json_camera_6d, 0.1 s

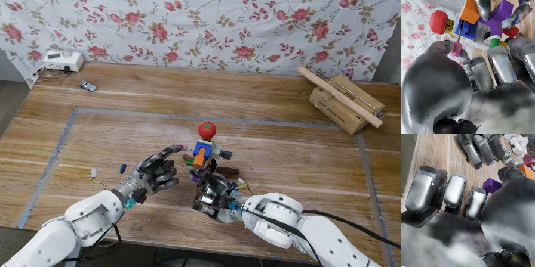R -20 105 813, -66 -59 47, 1 -63 -77, 20, tips 32 -144 243, 31 -174 243, 29 -143 144, 51 -138 138, 63 -148 117. L -49 35 817, 88 -47 -6, 13 13 98, 12, tips -38 158 226, -40 182 227, -14 157 133, 6 159 130, 23 168 117. Camera 891, 0 -60 -80
{"right": {"position": [-0.020, 0.105, 0.813], "rotation": [-0.753, 0.504, -0.424, 0.013, -0.632, -0.775], "gripper": 0.020, "thumb": [0.032, -0.144, 0.243], "index": [0.031, -0.174, 0.243], "middle": [0.029, -0.143, 0.144], "ring": [0.051, -0.138, 0.138], "little": [0.063, -0.148, 0.117]}, "left": {"position": [-0.049, 0.035, 0.817], "rotation": [0.459, 0.870, -0.178, 0.134, 0.131, 0.982], "gripper": 0.012, "thumb": [-0.038, 0.158, 0.226], "index": [-0.040, 0.182, 0.227], "middle": [-0.014, 0.157, 0.133], "ring": [0.006, 0.159, 0.130], "little": [0.023, 0.168, 0.117]}}

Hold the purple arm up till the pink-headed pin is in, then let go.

{"right": {"position": [-0.020, 0.105, 0.813], "rotation": [-0.752, 0.504, -0.425, 0.014, -0.632, -0.775], "gripper": 0.020, "thumb": [0.032, -0.144, 0.243], "index": [0.031, -0.174, 0.243], "middle": [0.029, -0.143, 0.144], "ring": [0.051, -0.138, 0.138], "little": [0.063, -0.148, 0.117]}, "left": {"position": [-0.043, 0.037, 0.815], "rotation": [0.457, 0.871, -0.181, 0.136, 0.133, 0.982], "gripper": 0.000, "thumb": [-0.039, 0.158, 0.226], "index": [-0.040, 0.182, 0.227], "middle": [-0.014, 0.157, 0.133], "ring": [0.006, 0.159, 0.130], "little": [0.023, 0.168, 0.117]}}
